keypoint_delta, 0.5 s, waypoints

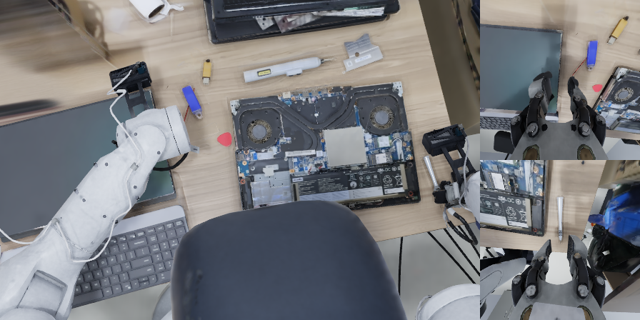R 402 1154 132, -5 98 18, 95 0 30, 31. L -160 1137 255, -11 95 30, 94 1 33, 28. Camera 1216, 0 99 16, 100 0 0

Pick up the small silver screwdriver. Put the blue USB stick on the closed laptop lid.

R502520498503501498494501496 L562536572508500507486502485
